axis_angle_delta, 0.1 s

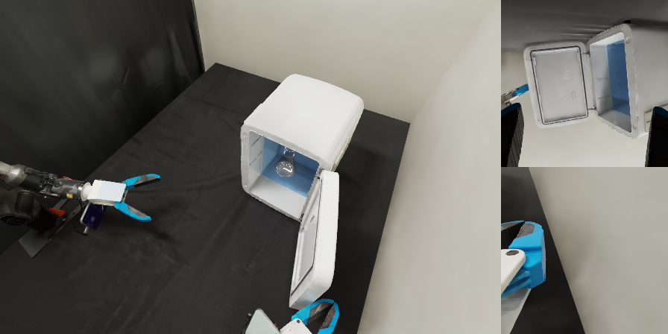R 437 -515 178, 96 -21 -17, -15 -94 30, 0. L 308 40 168, 64 -75 -19, 77 63 11, 117. Camera 244 -437 874, 41 41 -82, 70 -71 0

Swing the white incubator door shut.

right position: -1.3 3.9 0.3; rotation: 0.51 -0.35 0.79 3.1
left position: 0.0 0.0 0.0; gripper: 11.8
